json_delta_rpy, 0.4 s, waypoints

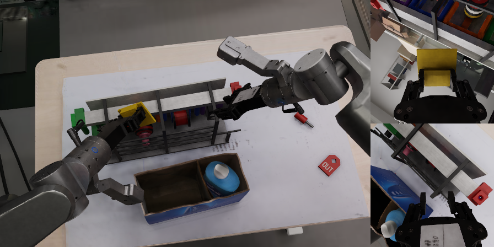R 505 -147 236, 23 53 -81, 75 -63 -21, 36. L 488 58 279, 67 -40 -62, 3 85 -52, 39. Camera 175 -16 1030, 35 -5 -93, -13 -99 0

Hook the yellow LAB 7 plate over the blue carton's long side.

{"right": {"position": {"x": -6.3, "y": 60.9, "z": 25.7}, "rotation": {"roll": 6.9, "pitch": -3.3, "yaw": 1.8}, "grip": 0.52}, "left": {"position": {"x": 4.9, "y": -29.1, "z": -7.1}, "rotation": {"roll": 14.2, "pitch": -10.8, "yaw": -15.3}, "grip": 0.00}}
